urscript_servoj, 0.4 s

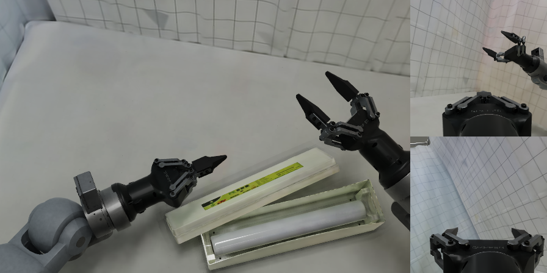R joints -75 60 30 103 56 -19 -47, 478 -129 301, 59 79 16, 75 -45 -49, 102. L joints 90 -63 -15 -106 -33 -3 34, 381 -8 170, 58 -81 2, -78 -55 31, 0. Camera 67 -35 990, 39 7 -92, 18 -98 0
servoj([-1.3021, 1.0425, 0.5257, 1.7911, 0.9710, -0.3296, -0.8118]) # right
rq_move(0) # right
servoj([1.5747, -1.1063, -0.2652, -1.8525, -0.5797, -0.0579, 0.5904]) # left
rq_move(255) # left

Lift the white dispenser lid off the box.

servoj([-1.3021, 1.0427, 0.5253, 1.7903, 0.9710, -0.3291, -0.8129]) # right
servoj([1.5589, -1.1033, -0.2588, -1.8502, -0.5880, -0.0059, 0.5916]) # left
rq_move(153) # left
